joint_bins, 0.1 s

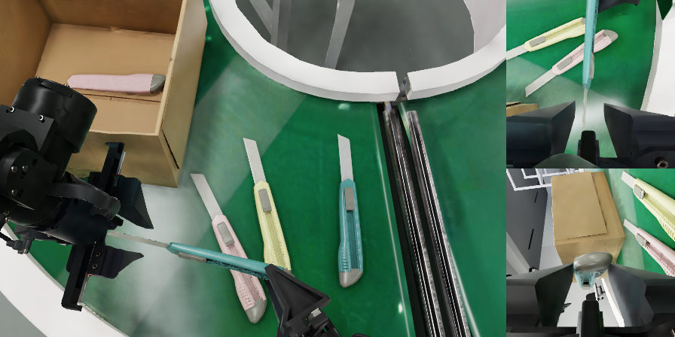R joints 28 110 24 80 -13 -86, 360 -27 108, 76 64 -11, -16 2 -99, 36. L joints -9 113 105 -78 21 -97, 373 130 163, 1 -35 -94, -100 3 -2, 29. Camera 266 -15 698, 37 5 -93, 13 -99 0

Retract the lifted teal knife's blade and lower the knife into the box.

128 129 129 129 126 126 65 128 128 128 128 128 128 90
